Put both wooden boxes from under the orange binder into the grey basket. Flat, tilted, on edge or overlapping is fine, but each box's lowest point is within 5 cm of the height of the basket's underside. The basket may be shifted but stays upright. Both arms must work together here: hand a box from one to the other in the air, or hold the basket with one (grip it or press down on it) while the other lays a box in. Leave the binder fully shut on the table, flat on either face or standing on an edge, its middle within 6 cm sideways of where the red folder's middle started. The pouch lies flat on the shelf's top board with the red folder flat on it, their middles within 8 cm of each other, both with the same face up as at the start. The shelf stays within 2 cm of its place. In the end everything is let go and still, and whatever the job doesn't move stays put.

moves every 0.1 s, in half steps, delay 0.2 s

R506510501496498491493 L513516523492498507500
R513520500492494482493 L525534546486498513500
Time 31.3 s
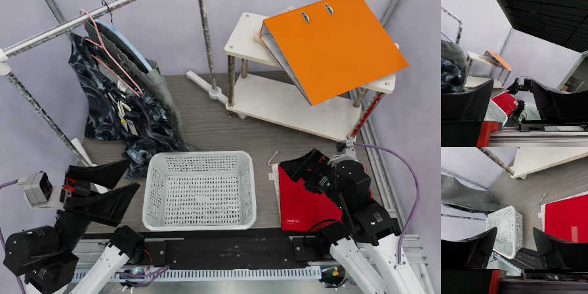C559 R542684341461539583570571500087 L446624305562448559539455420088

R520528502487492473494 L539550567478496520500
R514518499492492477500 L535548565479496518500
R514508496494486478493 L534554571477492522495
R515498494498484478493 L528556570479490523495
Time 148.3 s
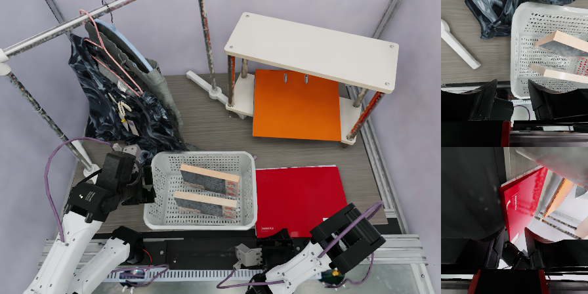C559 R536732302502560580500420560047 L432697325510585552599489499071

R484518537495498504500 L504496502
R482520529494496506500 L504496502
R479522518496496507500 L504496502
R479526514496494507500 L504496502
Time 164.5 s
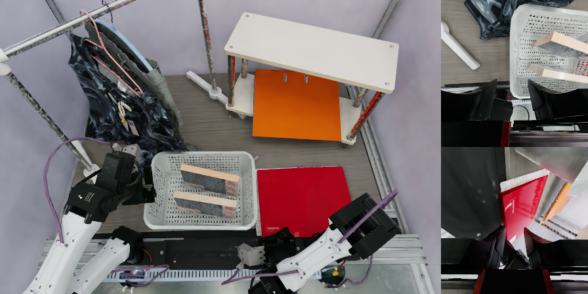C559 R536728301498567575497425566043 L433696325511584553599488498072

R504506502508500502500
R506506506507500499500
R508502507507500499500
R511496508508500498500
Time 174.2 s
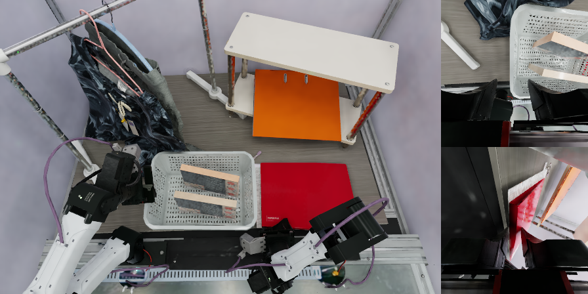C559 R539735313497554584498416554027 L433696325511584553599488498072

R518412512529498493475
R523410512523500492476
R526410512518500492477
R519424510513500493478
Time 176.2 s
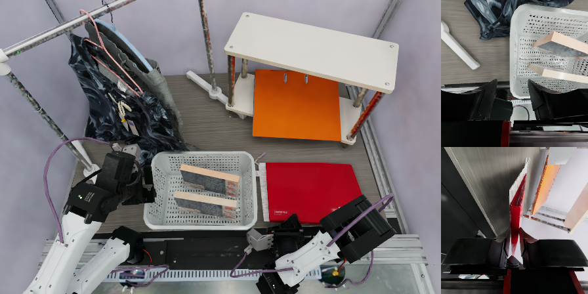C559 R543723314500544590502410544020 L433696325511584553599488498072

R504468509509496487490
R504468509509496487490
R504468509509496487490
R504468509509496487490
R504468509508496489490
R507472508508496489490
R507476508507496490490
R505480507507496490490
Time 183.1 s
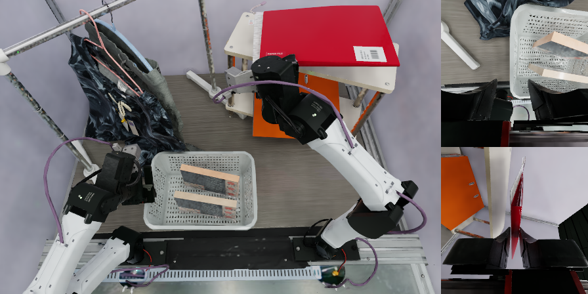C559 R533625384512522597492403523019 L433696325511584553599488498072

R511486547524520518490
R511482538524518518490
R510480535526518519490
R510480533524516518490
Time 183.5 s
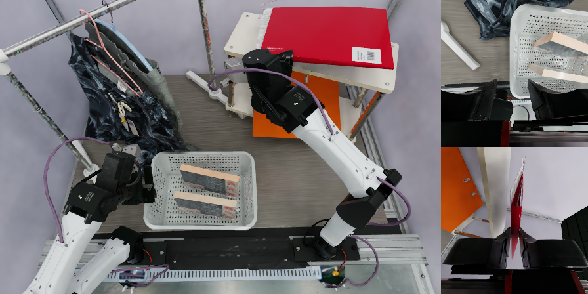C559 R534629393522520595494403522019 L433696325511584553599488498072

R506482531524514515490
R505482528521512516490
R506482526522512514490
R509482525522514514490
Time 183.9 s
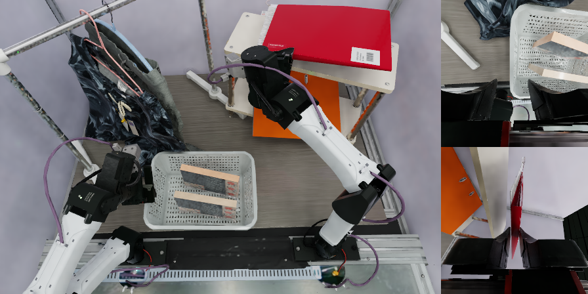C559 R535630397527518594496402520019 L433696325511584553599488498072

R507478524522512514490
R506476519521510516490
R504472514521508516490
R504468509521506516490
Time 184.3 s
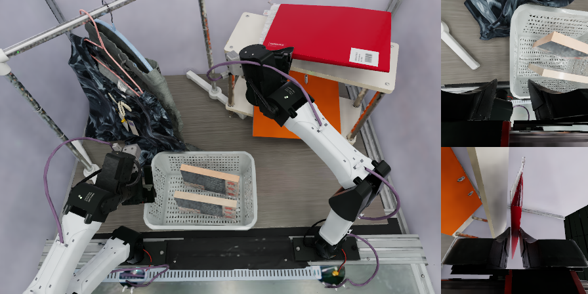C559 R536632399530518594496402520019 L433696325511584553599488498072

R506464506523506517490
R506464506523506517490
R506464506523506517490
R506464506523506517490
R506464506523506517490
R506466506521506516490
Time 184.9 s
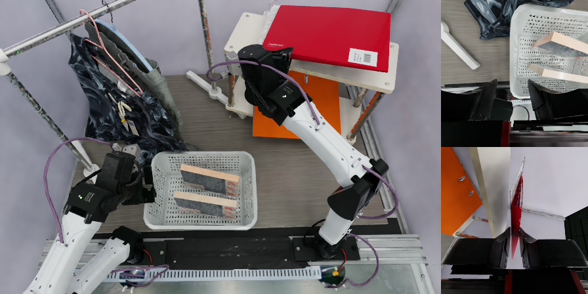C559 R536633400531518593496402521019 L433696325511584553599488498072

R504470505519504515490
R500474504517502511490
R498478504515500510490
R495482504511500508490
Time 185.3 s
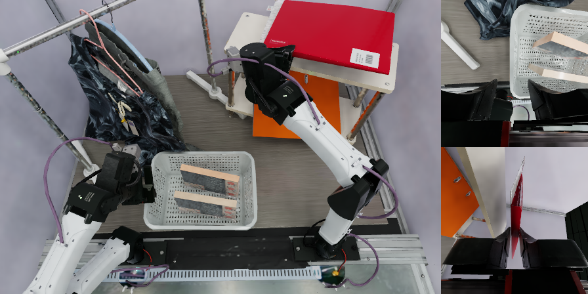C559 R537631400533515593499401517019 L433696325511584553599488498072

R496484503511500508490
R496486503510498507490
R495486504510498507490
R495486504510498507490
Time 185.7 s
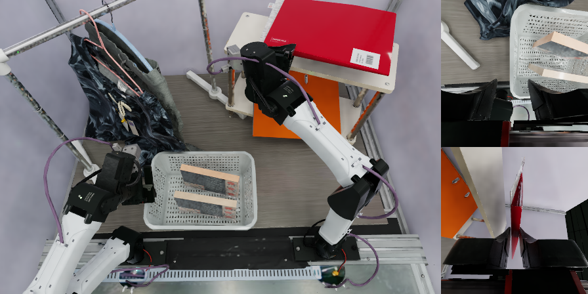C559 R537630400534514593500401515019 L433696325511584553599488498072

R495486504510498507490
R495486504510498507490
R495486504510498507490
R495486504510498507490
R495488504508498507490
R496492503506498506490
R496496503
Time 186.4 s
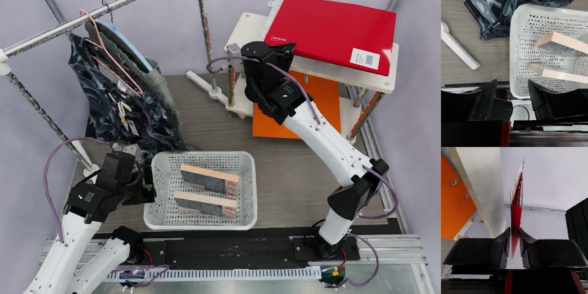C559 R537629400533512593502401512019 L433696325511584553599488498072

hold
hold
hold
R500524509497498501490
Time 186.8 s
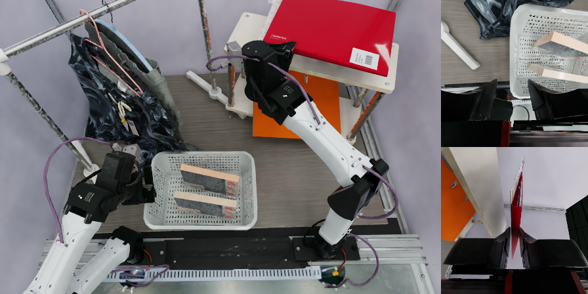C559 R537628401533511594503401511019 L433696325511584553599488498072

R500548516
R502570522493496501490
R502570522494496503490
R501538512498494508490
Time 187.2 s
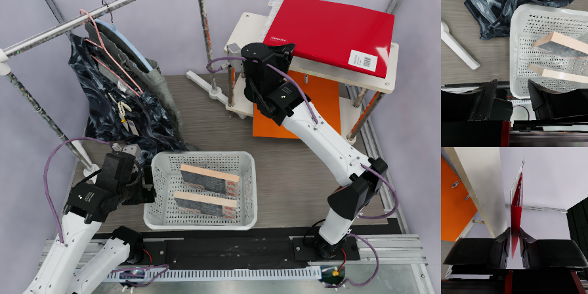C559 R537633402534513593502401513019 L433696325511584553599488498072

R498524508503494511490
R497520505503494511490
R497524505503494511490
R499520502503494511490
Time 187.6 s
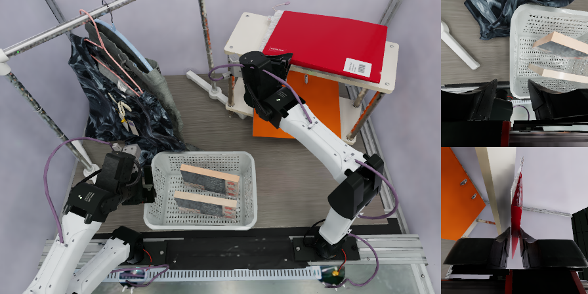C559 R538643405535516592500402517019 L433696325511584553599488498072

R500512500503496511490
R499508497503496511490
R499510497501494507490
R499516497501494507490
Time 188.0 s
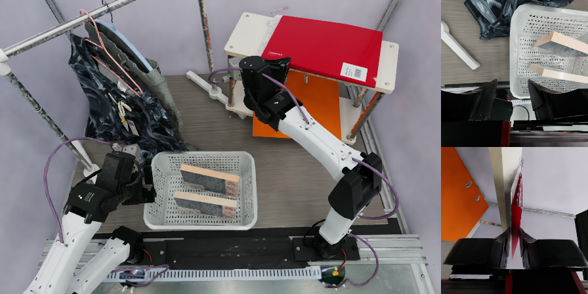C559 R538647406534517592502402517019 L433696325511584553599488498072

R499518497499494506490
R499518497497494505490
R499516497495494504490
R499516497495494504490
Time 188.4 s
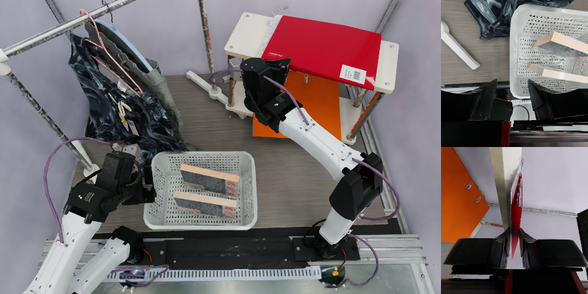C559 R538648406534516593503401516019 L433696325511584553599488498072

R499514497495494504540
R498514499495496504540
R498514499495496504540
R496512498495494504519
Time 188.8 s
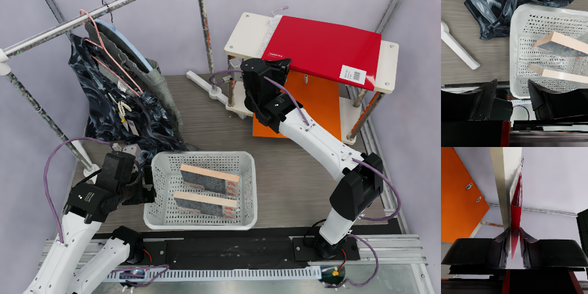C559 R538648406534516593503401516038 L433696325511584553599488498072

R495512497495494504515
R495512497495494504509
R495512497495494504500
R495512497495494504500
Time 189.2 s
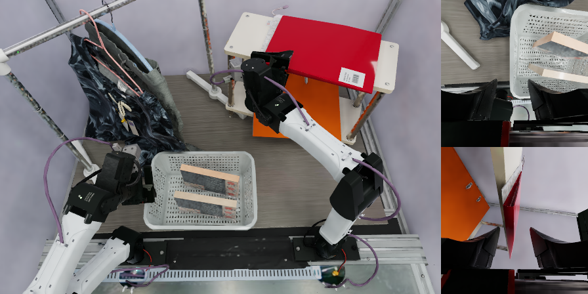C559 R538648406534516593503401516073 L433696325511584553599488498072

R495512497495494504500
R497512496496496503500
R497510496
R499508497
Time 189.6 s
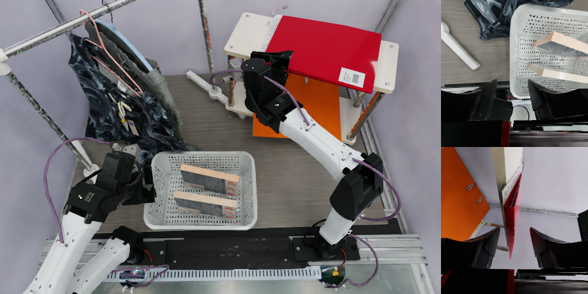C559 R538648406533517593504401516073 L433696325511584553599488498072

R498506499
R498506499
R498506499
R499506497
R501504498
hold
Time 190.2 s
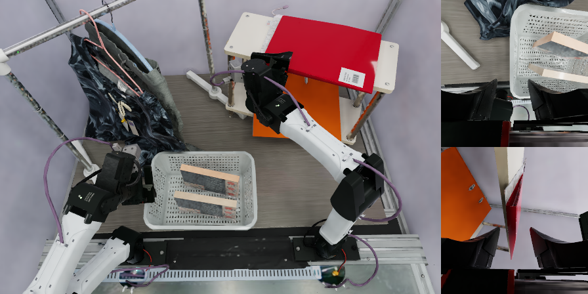C559 R538649406532518593505402517073 L433696325511584553599488498072

hold
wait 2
R491496470
R480498444
R483498443
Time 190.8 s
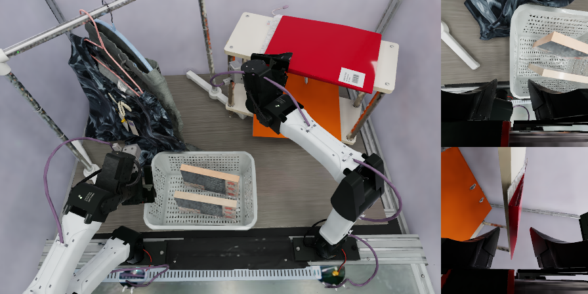C559 R538650406532518593504402518073 L433696325511584553599488498072

R475498429497500501500
R476502423495502502500
R485510435494504499500
R482518429487500500500
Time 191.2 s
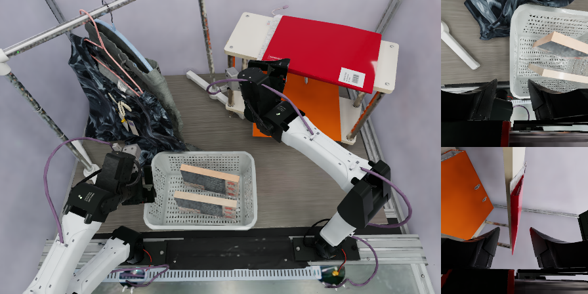C559 R534649397529519594506402518073 L433696325511584553599488498072

R484524425482500499500
R495540425479500500500
R505548428481502501500
R533554452492508502500
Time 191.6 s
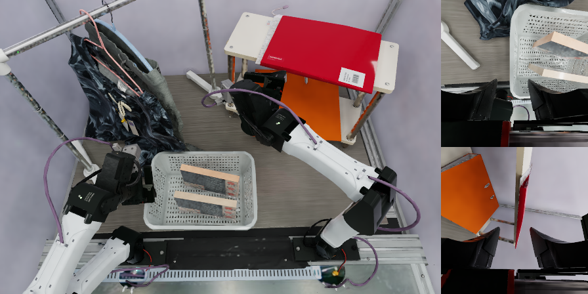C559 R530653386525527593506404527073 L433696325511584553599488498072

R553568474496512500500
R550572491499510497500
R548566503504510500500
R547558510508510502500
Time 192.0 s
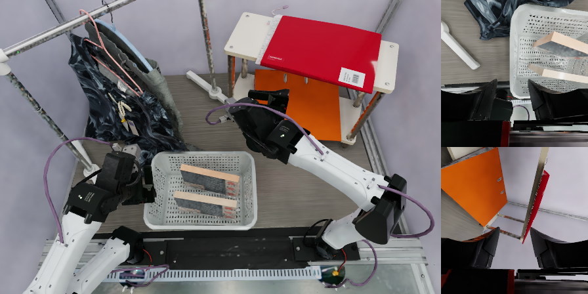C559 R535661378526533591506406532073 L433696325511584553599488498072

R547556510510508503500
R547554510510506503494
R548556508510504503494
R546556507510504503495
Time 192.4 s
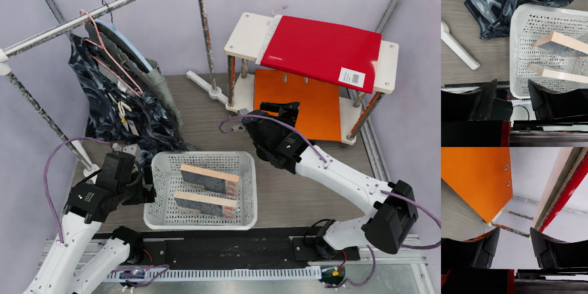C559 R544673377531533589508406532073 L433696325511584553599488498072

R529536509508502502500
R529534509510502503500
R532538508509500500500
R545554501509502500500
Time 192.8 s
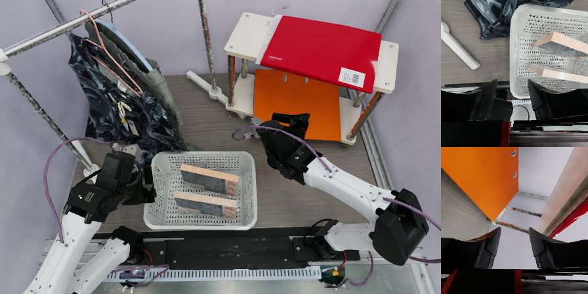C559 R553683376534532588510405530068 L433696325511584553599488498072

R537540504507502499500
R532536504509500500500
R534536505509500500500
R547550498509500500500
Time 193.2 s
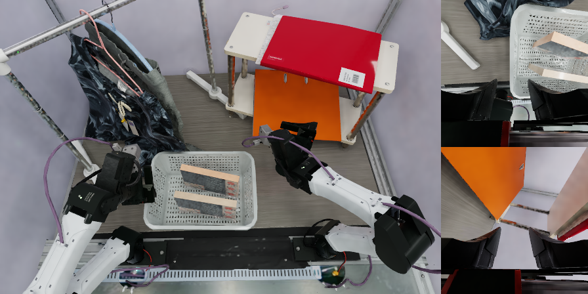C559 R561692375537531588510405529068 L433696325511584553599488498072

R536536501507500499500
R533534502509498500495
R532534504512496499495
R539544499510496499500
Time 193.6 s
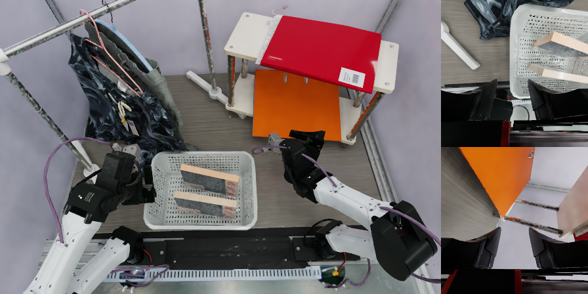C559 R569701372539531587511405529067 L433696325511584553599488498072

R541552500508492498500
R533546506510486499500
R503538524514476499500
R478530540513468498500
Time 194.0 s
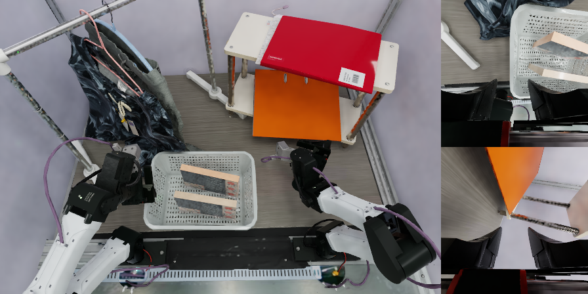C559 R577711369539530587511405528063 L433696325511584553599488498072

R450510555517462498494
R439490558522462498494
R442480553523466499500
R456478540521476500500
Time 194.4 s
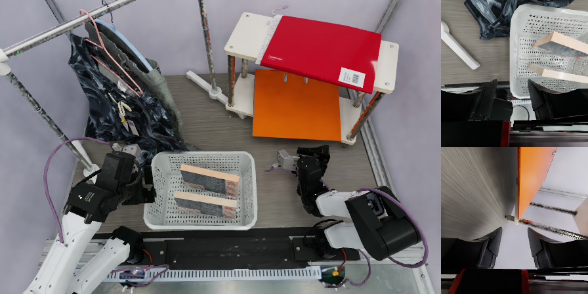C559 R576721372529531591507405530060 L433696325511584553599488498072

R462480532519480499500
R465482527517482498500
R467490523514482496500
R467490519511482497500
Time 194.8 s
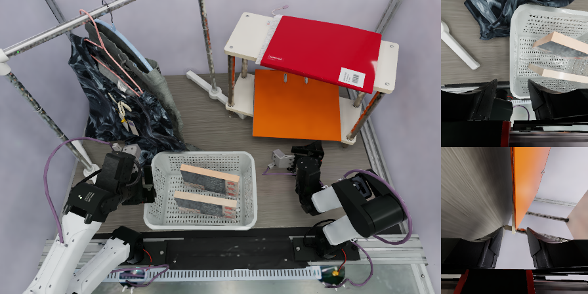C559 R571720377519525595506403524058 L433696325511584553599488498072

R468488517511482497500
R468490517511484497500
R468496517509484496500
R473498513507486495500
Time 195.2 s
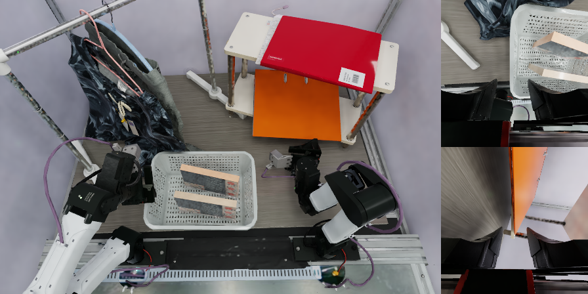C559 R568720379514522597505402522057 L433696325511584553599488498072

R476490510507490495500
R482486508507492495500
R483490507505494496500
R487492507505494496500
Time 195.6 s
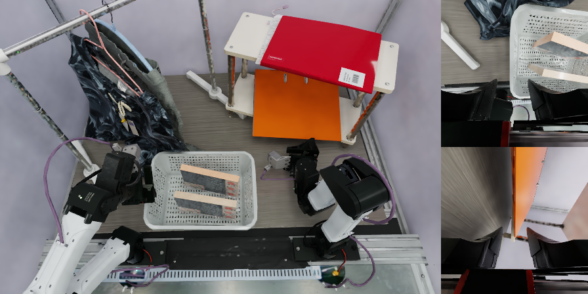C559 R566721380510521597503402521057 L433696325511584553599488498072

R487492507505494496500
R487492507505494496500
R487492507505496496500
R488492505505496496500
R488492505505496496500
